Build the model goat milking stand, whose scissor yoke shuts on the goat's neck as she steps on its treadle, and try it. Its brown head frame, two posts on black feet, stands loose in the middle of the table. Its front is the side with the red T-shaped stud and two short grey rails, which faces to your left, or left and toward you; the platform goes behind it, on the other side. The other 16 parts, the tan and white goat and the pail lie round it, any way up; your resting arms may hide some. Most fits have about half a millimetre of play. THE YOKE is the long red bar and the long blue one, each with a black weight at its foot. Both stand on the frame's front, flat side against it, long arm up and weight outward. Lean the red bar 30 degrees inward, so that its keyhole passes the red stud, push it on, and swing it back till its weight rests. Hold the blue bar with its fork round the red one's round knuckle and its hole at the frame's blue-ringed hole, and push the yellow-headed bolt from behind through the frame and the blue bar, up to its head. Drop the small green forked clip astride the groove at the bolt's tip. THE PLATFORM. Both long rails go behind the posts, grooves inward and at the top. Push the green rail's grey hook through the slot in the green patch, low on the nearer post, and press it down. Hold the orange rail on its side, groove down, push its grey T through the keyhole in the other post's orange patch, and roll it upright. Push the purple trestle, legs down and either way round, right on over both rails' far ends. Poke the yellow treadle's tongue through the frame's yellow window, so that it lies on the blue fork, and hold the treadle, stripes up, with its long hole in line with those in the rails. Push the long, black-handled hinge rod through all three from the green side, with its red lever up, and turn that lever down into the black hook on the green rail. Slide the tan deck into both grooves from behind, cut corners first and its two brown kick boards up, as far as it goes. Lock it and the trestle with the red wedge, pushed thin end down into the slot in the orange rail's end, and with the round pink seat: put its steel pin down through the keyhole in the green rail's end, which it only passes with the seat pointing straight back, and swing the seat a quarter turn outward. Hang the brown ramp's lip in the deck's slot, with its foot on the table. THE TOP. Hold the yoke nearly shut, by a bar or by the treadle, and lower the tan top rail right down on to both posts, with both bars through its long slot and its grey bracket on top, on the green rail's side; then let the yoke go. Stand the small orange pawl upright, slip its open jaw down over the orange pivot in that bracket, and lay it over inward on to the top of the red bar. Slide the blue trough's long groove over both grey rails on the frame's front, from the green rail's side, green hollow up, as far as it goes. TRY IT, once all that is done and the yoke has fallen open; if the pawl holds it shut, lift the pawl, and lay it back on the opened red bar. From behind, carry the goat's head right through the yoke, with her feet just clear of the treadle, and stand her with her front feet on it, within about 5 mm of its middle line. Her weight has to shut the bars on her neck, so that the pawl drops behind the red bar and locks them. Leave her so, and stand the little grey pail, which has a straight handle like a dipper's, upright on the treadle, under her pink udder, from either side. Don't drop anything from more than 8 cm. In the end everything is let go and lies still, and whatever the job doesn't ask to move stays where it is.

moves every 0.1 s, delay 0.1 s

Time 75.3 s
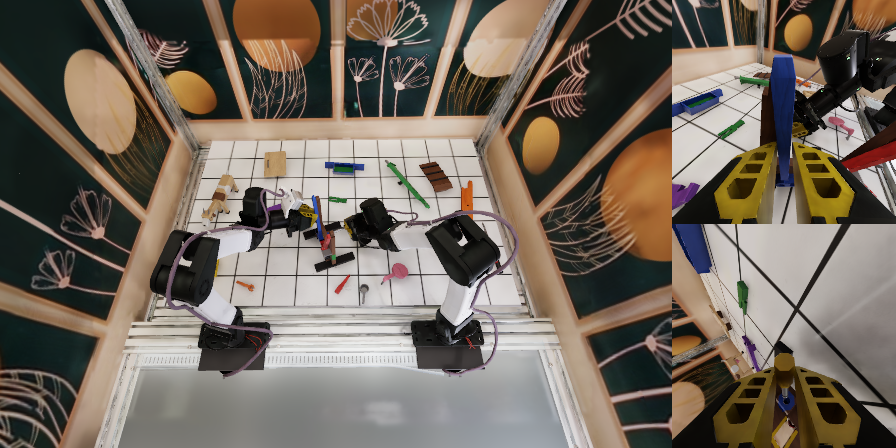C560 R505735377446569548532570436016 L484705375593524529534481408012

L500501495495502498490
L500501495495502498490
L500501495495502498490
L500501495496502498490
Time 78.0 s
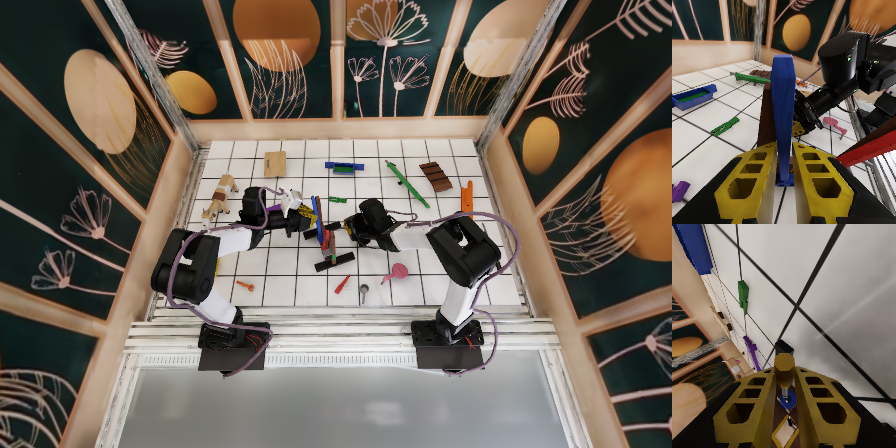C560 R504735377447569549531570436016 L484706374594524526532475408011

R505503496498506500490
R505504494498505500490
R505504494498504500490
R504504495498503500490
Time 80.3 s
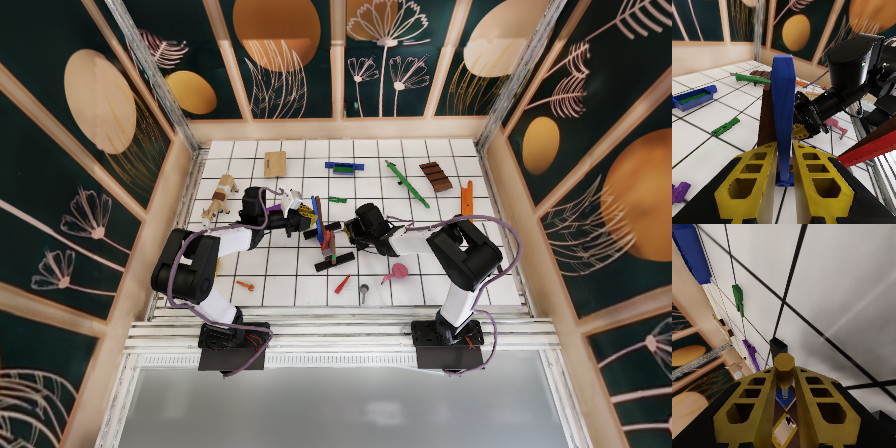C560 R504735374451570552526569432016 L484706374594524526532476408011

R494499499
R494499499
R494499499
R495500500
R497500500
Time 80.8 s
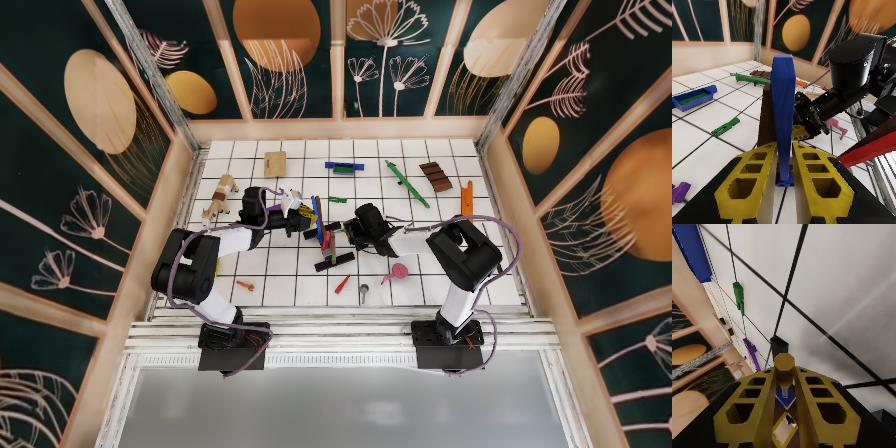C560 R504735374451570552526569432016 L484706374594524526532476408011

R497500501
R497500501
R497500501
R497500501
R497500501
R497500501
R498500501
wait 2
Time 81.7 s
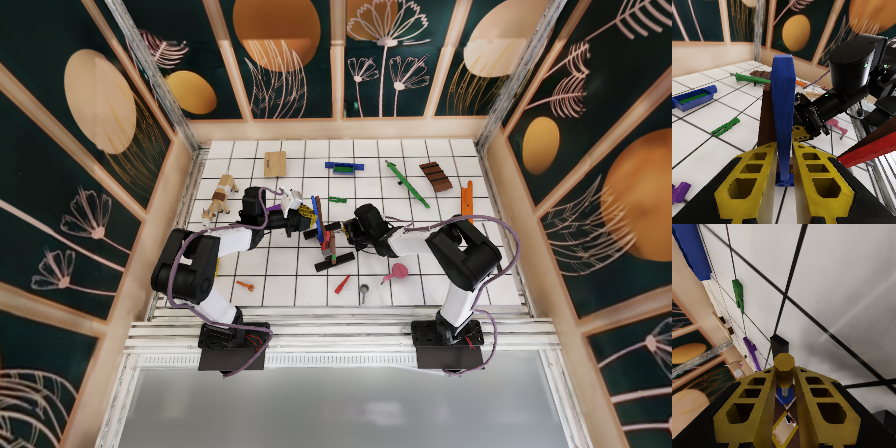C560 R503735374450569552526569433016 L484706374594524526532476408011

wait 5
R501500501
R500500500500502499490
R500500499
R497500498
R495500497
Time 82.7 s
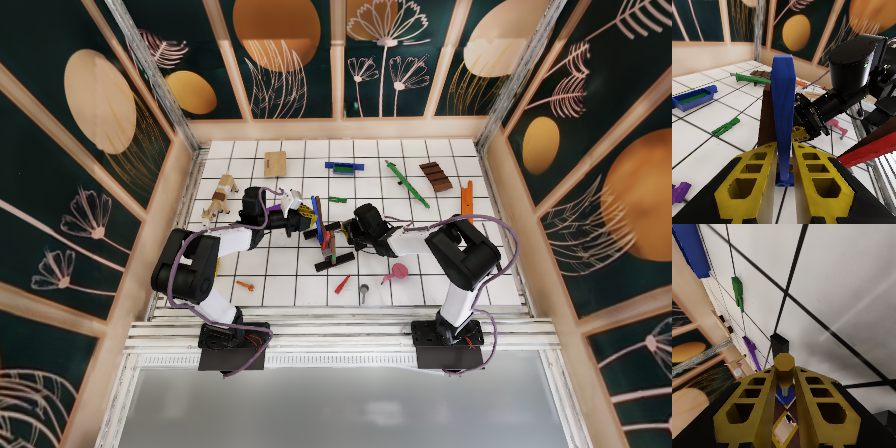C560 R502735374450569552526569433016 L484706374594524526532476408011

R492500496
R492501496
R491500495
R491500495
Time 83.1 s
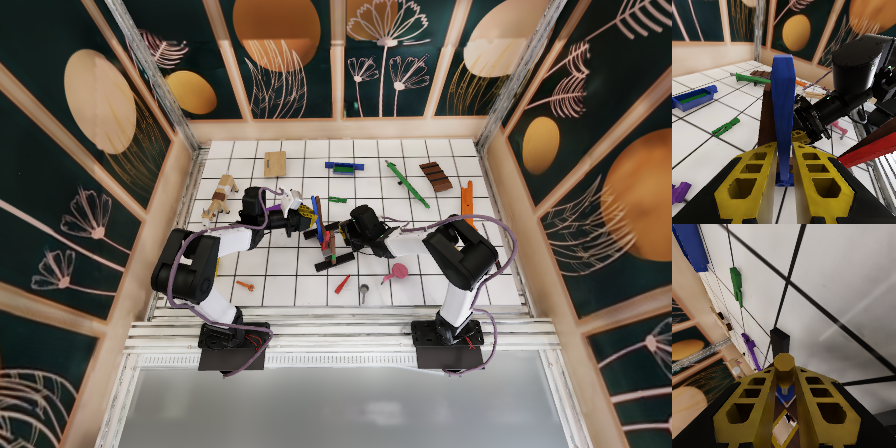C560 R500735373450569552527570434016 L484706374594524526532476408011

R494500496
R497500498
hold
hold
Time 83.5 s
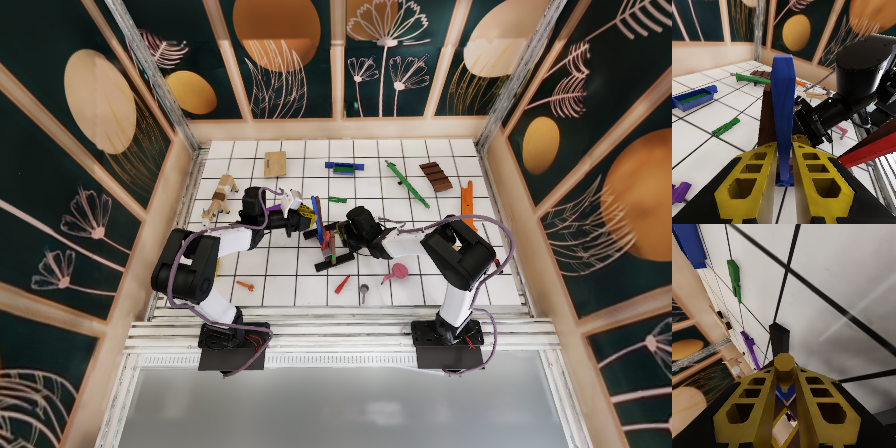C560 R498735372450569552527570433016 L484706374594524526532476408011

hold
hold
hold
hold
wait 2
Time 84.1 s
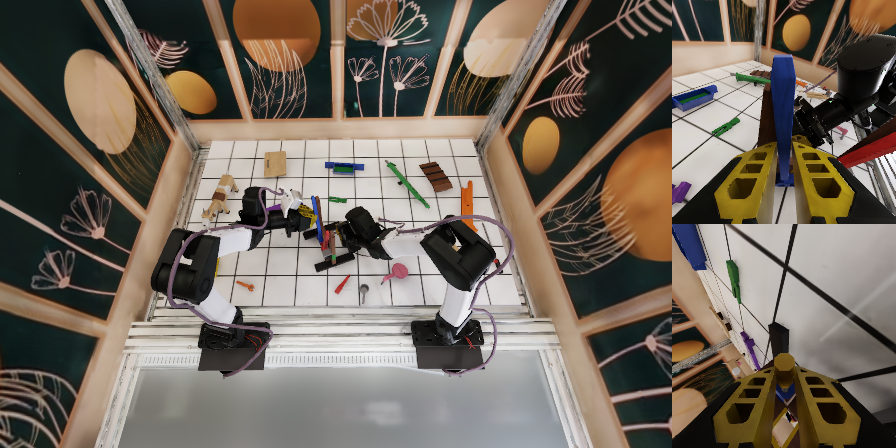C560 R498735372451569553526569433016 L484706374594524526532476408011

hold
R499500500501499501490
R497500500
R496500499
R494501499
R492501498
R490501497
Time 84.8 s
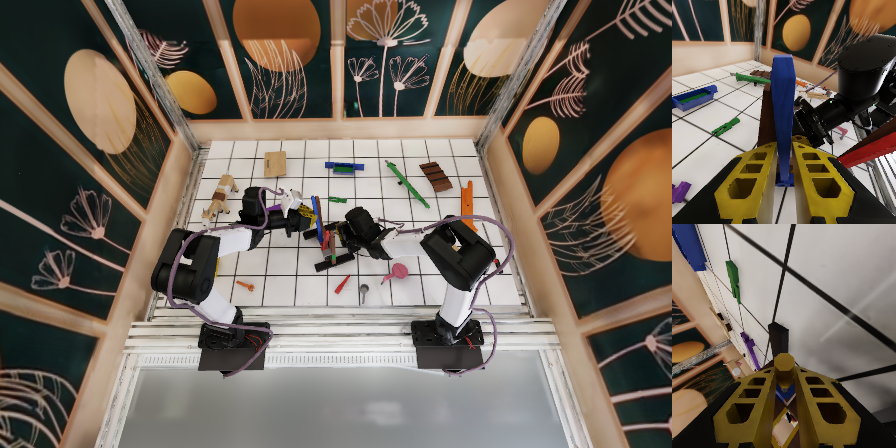C560 R498735372451570553526569433016 L484706374594524526532476408011

R488501497
R487501495
R485501494500497501490
R483501492500496501490
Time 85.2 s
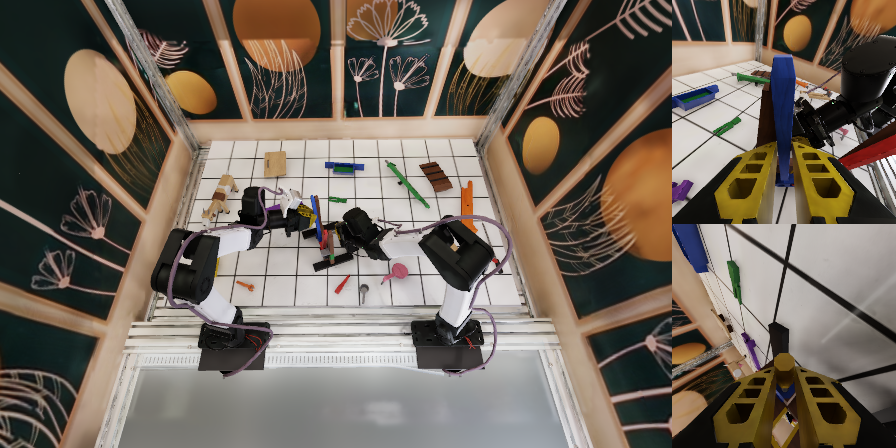C560 R497735372453569554524570432016 L483706374593524527532476409011

R484501493500496501490
R485501492500495501490 L502500499
R485501492500495502490 L503500499
R485501492500495502490 L503500499
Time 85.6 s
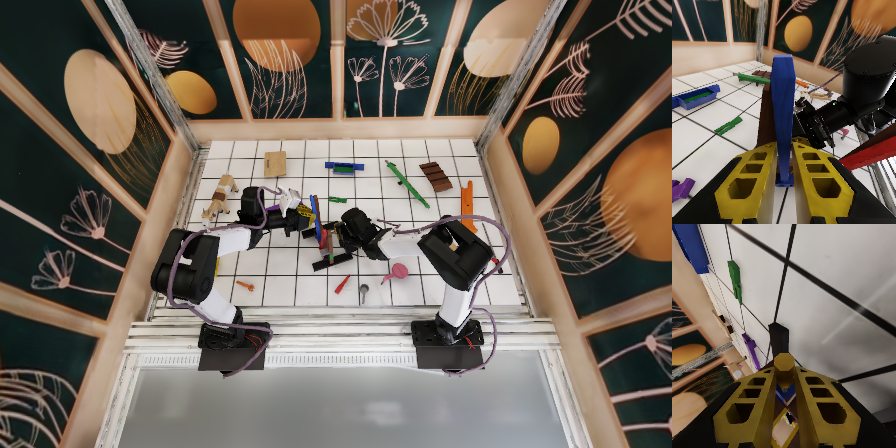C560 R497735372454569555524570432016 L483706375593524527533476409011

R485501492500495502490 L503500499
R485501492500495502490 L503500499
R485501492500495502490 L503500499
R485501492500494502490 L503500499
R485501492500494502490 L502500499
R485501492500494502490 L502500499
R485501492500494502490 L502500499
R485501492500494502490 L502500499
R485500492500494502490 L502500499
R486501492500495502490 L502500499
R487502493500495502490 L502500499
R488501493499495502490 L502500499
R489501492499495502490 L502500499
R489500494499496502490 L502500499
R489500495499496502490 L502500499
R489500496500496502490 L502500499
R490501498500496502490 L502500499
R491502497500497502490 L502500499
R492503496499497502490 L502500499
R492502496499497502490 L502500499
R493501495499497501490 L502500499
R492501496499497501490 L502500499
R492500497500497502490 L502500499
R492501497500497502490 L502500499
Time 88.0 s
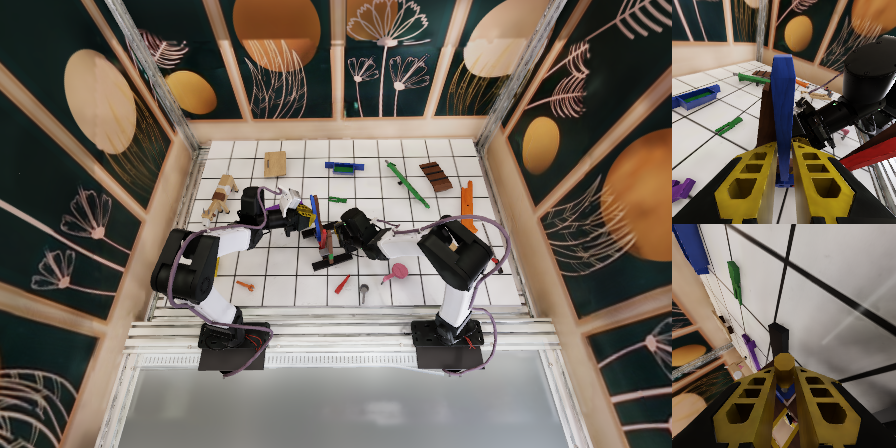C560 R496735372454570555524569432016 L483706375593524527533476409011

R492501497500497502490 L502500499
R492501497500497502490
R492501497500497502490 L502500499
R492501497500497502490 L502500499
R492501497500497502490
R492501497500497502490 L502500499
R492501497500497502490
R492501497500497502490
R492501497500497502490
R492501497500497502490 L502500499
R492501497500497502490
R492501497500497502490 L502500499
R492501497500497502490 L502500499
R492501497500497502490 L502500499
R492501497500497502490 L502500499
R493502497500497502490 L502500499
R493501496500497501490
R494501495499497501490 L502500499
R493500497500497501490 L502500499
R492499498500497502490 L502500499
R492500499500497502490 L502500499
R491501500500498502490 L502500499
R492502499
R493503497 L502500499
R494502496 L502500499
R494501495499497501490 L502500499
R493500497 L502500499
R493499498500497501490 L502500499
R493500498 L502500499
R493501497 L502500499
R493501497 L502500499
R493501497 L502500499
R493501497 L502500499
R493501497 L502500499
R493501497 L502500499
R493501497 L502500499
R493501497 L502500499
R493501497 L502500499
R493501497 L502500499
R493501497 L502500499
R493501497 L502500499
R493501497 L502500499
R493501497 L502500499
R493501497 L502500499
R493502497 L502500499
R494501496 L502500499
R494501495500498501490 L502500499
R493499497 L502500499
R492498499 L502500499
R492500500 L502500499
R492501501500498502490 L502500499
R492502499 L502500498
R493503497 L502500498
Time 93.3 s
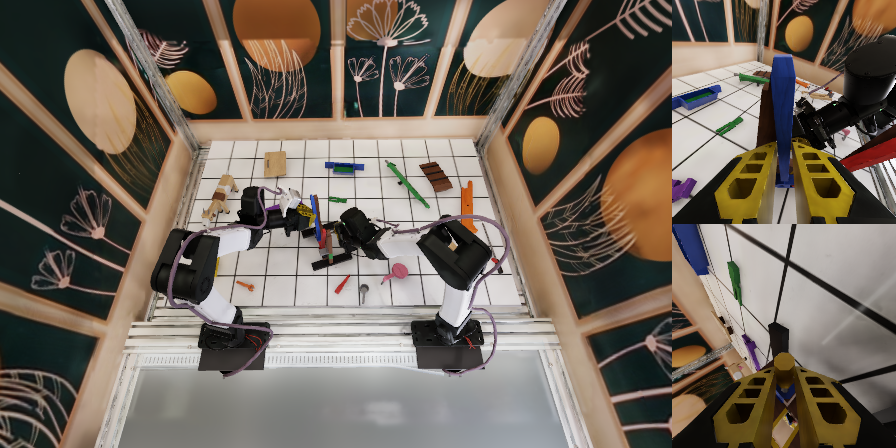C560 R496735373455570555524569432016 L483706375593524528533476409011

R494502496 L502500498
R494501495 L502500498
R494500497 L502500498
R493499498 L502500498
R493500498 L502500498
R493501498 L502500498
R493501498 L502500498
R493501498 L502500498
R493501498 L502500498
R493501497 L502500498
R493501498 L502500498
R493501498 L502500498
R493501498 L502500498
R493501498 L502500498
R493501497 L502500498
R493501498 L502500498
R493501498 L502500498
R493501497 L502500498
R493501497 L502500498
R493502497 L502500498
R493502497500499502490 L502500498
R494502496 L502500498
R495501494500498501490 L502500498
R493499497 L502500498
R492498499 L502500498
R492499500500498502490 L502500498
R491500501 L502500498
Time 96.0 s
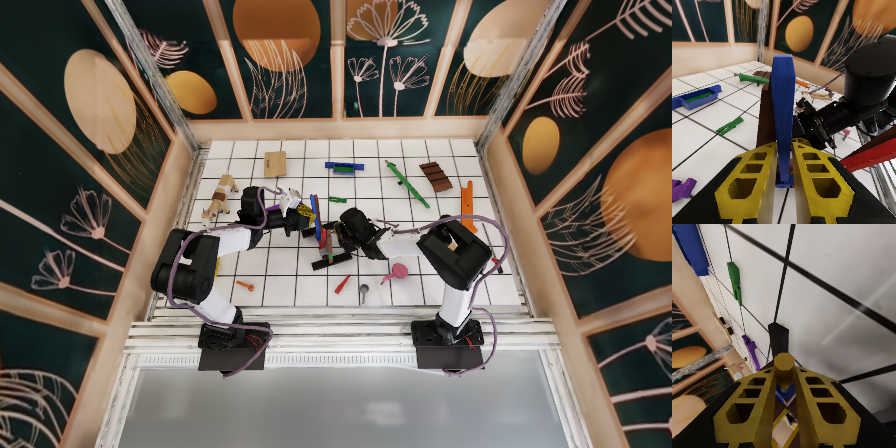C560 R496735373455570555523569432016 L483706375593524528533476409011

R492502499 L502500498
R493504497500499501490 L502500498
R494502495 L502500498
R495501494 L502500498
R493500496 L502500498
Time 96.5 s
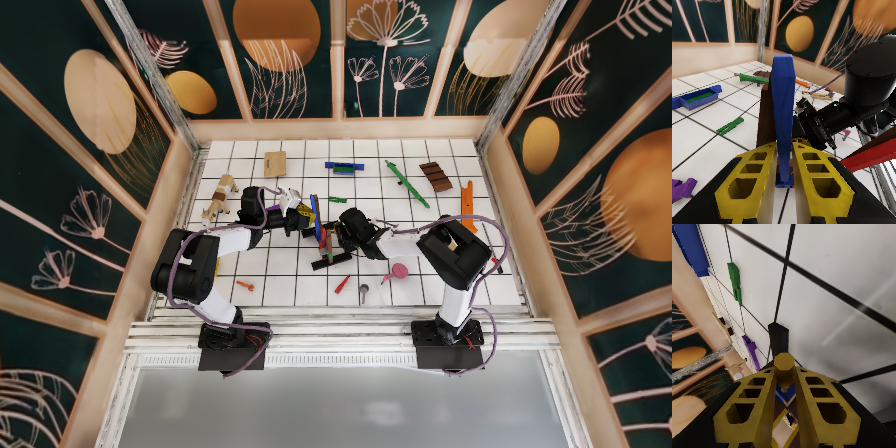C560 R496735373455570555523569431016 L483706375593524528534476409011

R492499498500497502490 L502500498
R493500498500497502490 L502500498
R493501498500497502490 L502500498
R493501498500497502490 L502500498
R493501498500497502490 L502500498
R493501498500497502490 L502500498
R493501498500497502490 L502500498
R493501498500497502490 L502500498
R493501498500497502490 L502500498
R493501498500497502490 L502500498
R493501498500497502490 L502500498
R493501497500497502490 L502500498
R493501498500497502490 L502500498
R493501498500497502490 L502500498
R493501498500497502490 L502500498
R493501498500497502490 L502500498
R493502497 L502500498
R493503497 L502500498
R494502496500498501490 L502500498
R495501494 L502500498
R493499497 L502500498
R492497499 L502500498
R491499501 L502500498
R491501502500498502490 L502500498
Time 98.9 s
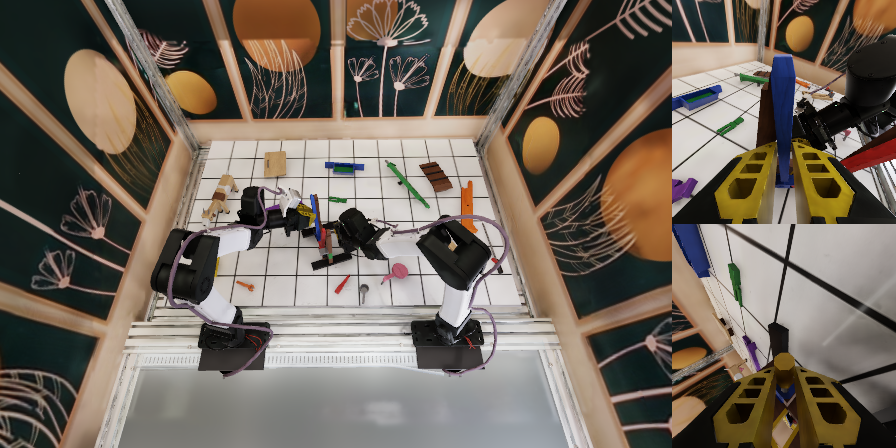C560 R496735373456570556523569431016 L483706375593524528534476409011

R492503499 L502500498
R493504497 L502500497
R494503496 L502500497
R495501494500498501490 L502500497
R494500496 L502500497
R492499499500498502490 L502500497
R493500499500498502490 L502500497
R493501498500498502490 L502500497
R493501498500498502490 L502500497
R493501498500498502490 L502500497
R493501498500498502490 L502500497
R493501498500498502490 L502500497
R493501498500498502490 L502500497
R493501498500498502490 L502500497
R493501498500498502490 L502500497
R493501498500498502490 L502500497
R493501498500497502490 L502500497
R493501498500497502490 L502500497
R493501498500498502490 L502500497
R493501498500498502490 L502500497
R493501498500498502490 L502500497
R496501499500499501490 L502500497
R500500500500500500490 L502500497
L502500497
L502500497
L502500497
L502500497
L502500497
L502500497
L502500497
L502500497
L502500497
L502500497
L502500497
L502500497
L502500497
L502500497499503499490
L502499496499504498490
L501499497500505498490
L501499497500506498490
L500499499500506498490
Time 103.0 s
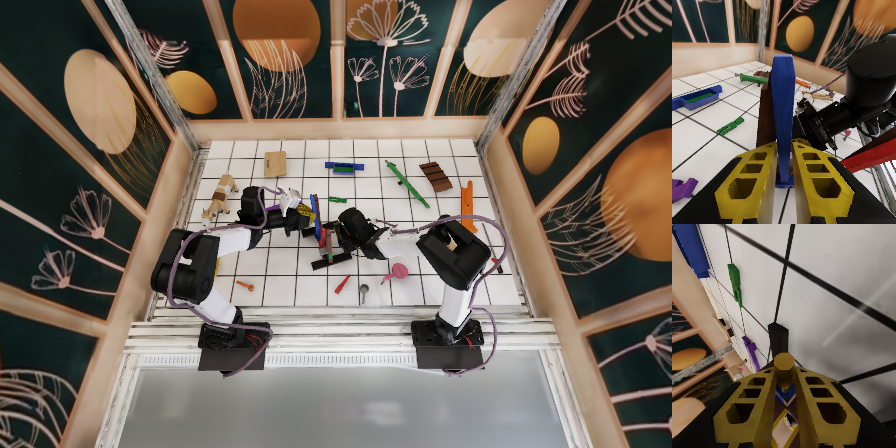C560 R496735373456570556523569431016 L483706375593524528534477409011

L499499500500506497490
L499499500499505498490
L499499501499504498490
L499500501499503499490
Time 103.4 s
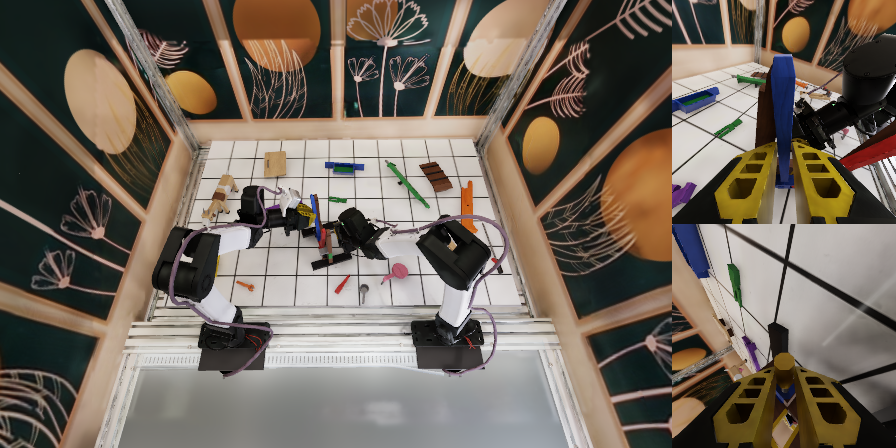C560 R496735373456570556523569431016 L483705375594523526531477408011

L499500501499503499490
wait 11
R497500500
R494500499500500501490
R492500498
R490500498500499501490
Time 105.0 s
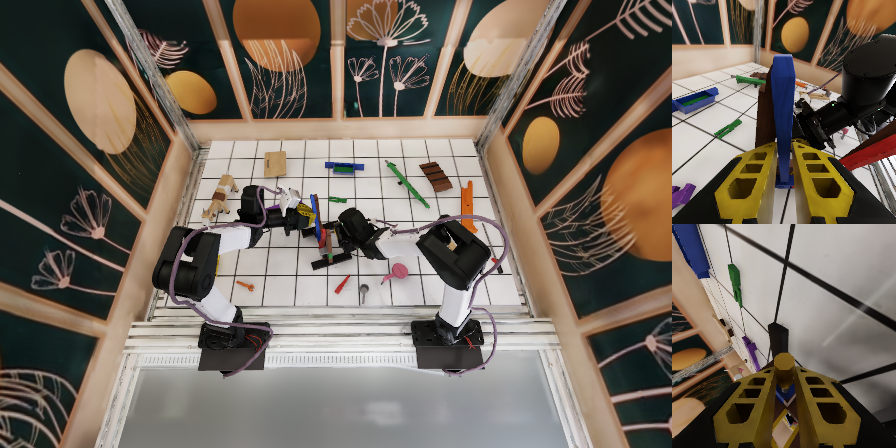C560 R496735373457570556523569431016 L483705375594522525530477407011

R490501498
R490501498
R491501497
R491501497
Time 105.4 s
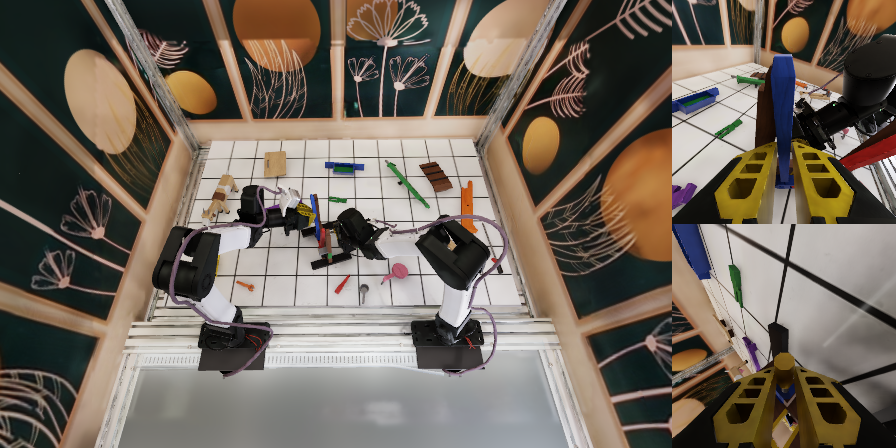C560 R496735373457570557522569431016 L483705375594522525530478407011

R491501497
R491501497
R491501497
R491501497 L499500500498502499490
R491501497 L499500500498502499490
R491501497500497501490 L499500500498502499490
R491501497500497501490 L499500500498502499490
R491501497500497501490 L499500500498502499490
R491501497500497502490 L499500500498502499490
R491501497500497502490 L499500500498502499490
R491501497500497502490 L499500500498502499490
R494501498 L499500500498502499490
R496501499499498501490 L499500500498502499490
R498500500 L499500500498502499490
R499500501
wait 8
R498500500500498501490
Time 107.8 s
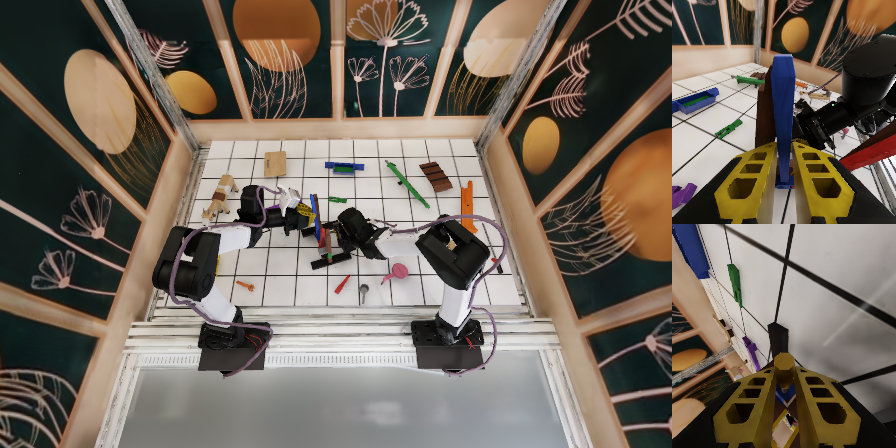C560 R496735373457570556522569431016 L483705375594522525530478407011

R496500500500498502490
R494500499
R491500498
R489500497
R486500496
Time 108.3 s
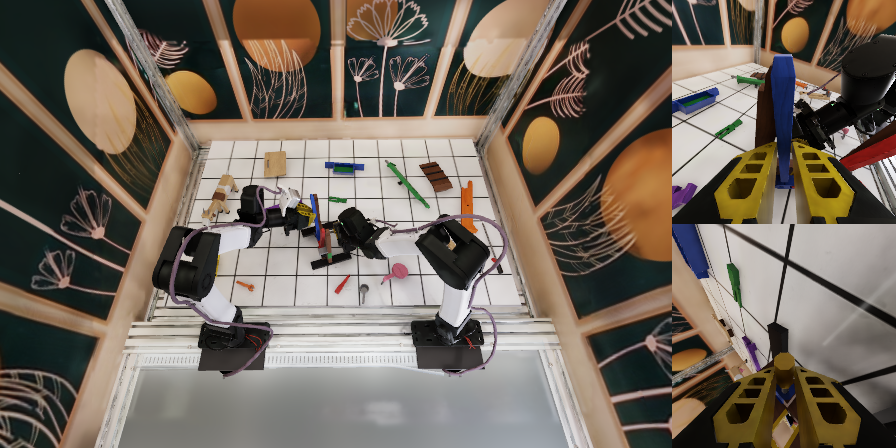C560 R496735373456570556522569431016 L483705375594522525530478407011

R486500496
R488500495 L500500499498502499490
R493500496 L500500499498502499490
R495500496 L500500499498502499490
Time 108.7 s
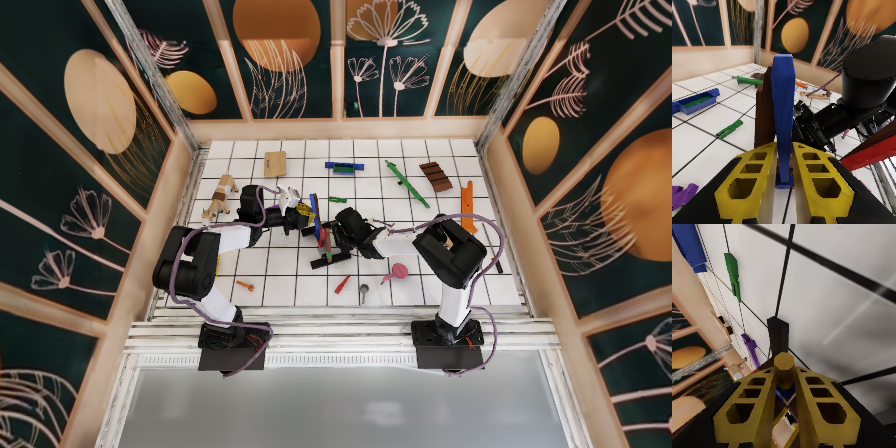C560 R494735373455570555523569431016 L482705376594522525530478407011

R495500497 L500500499498502499490
R495500497
R495500497
R495500497
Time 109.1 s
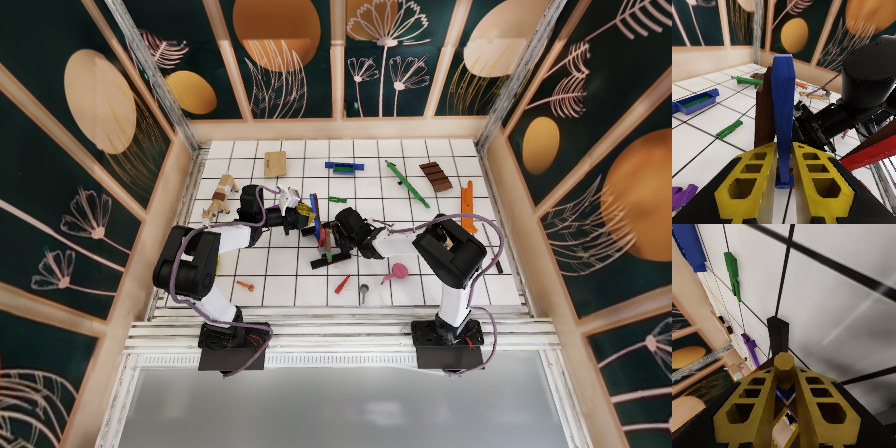C560 R493735373455570555523569431016 L482705376594522525529478407011

R495500497
R495500497
R496500497
R496500497
R496500497
R498501498
R501501499500501499490
R501500500
R501500500500502499490
hold
R501499500
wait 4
R499499500
R498500500500501500490
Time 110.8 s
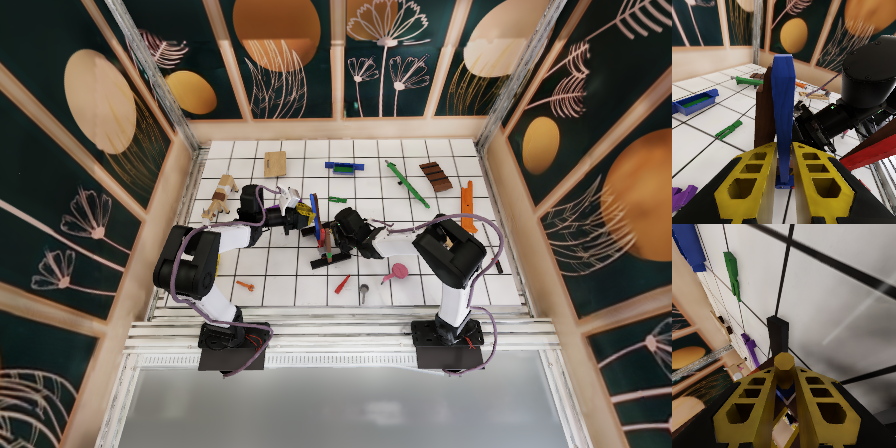C560 R493735373455570555523569431016 L482705376594522524529478407011

R497500500
R497500499
R495500499
R493500498500500500490
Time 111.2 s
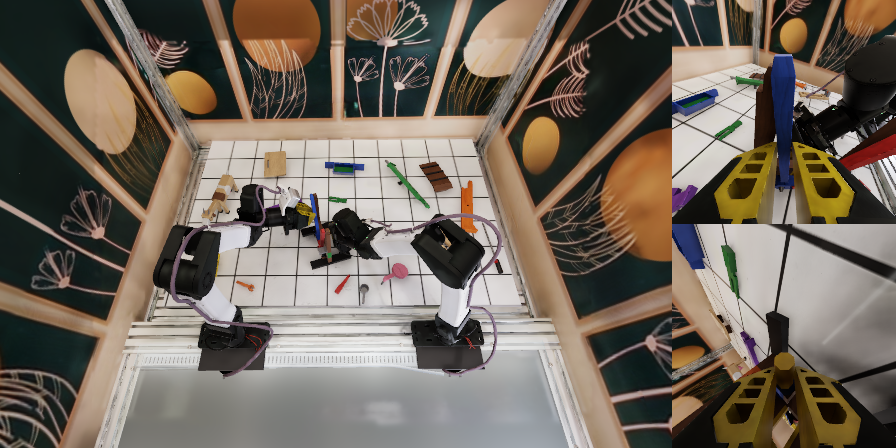C560 R492735372455570555523569431016 L482705376595522524529478407011

R495500499
R498500500
hold
hold
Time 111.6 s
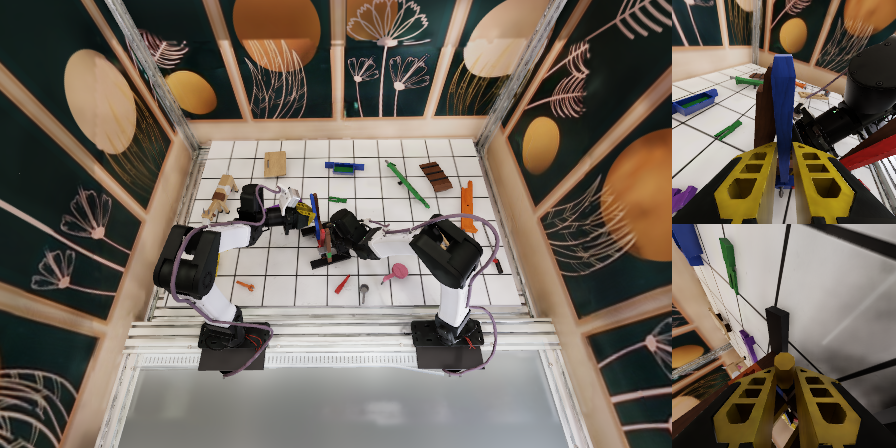C560 R490735372456571555523569431016 L482705376595522524529478407012

L500501498498501500514
L500502497498501500506
L496502493497502500500
L489500495500500500500
R503500501 L478494500503497501500
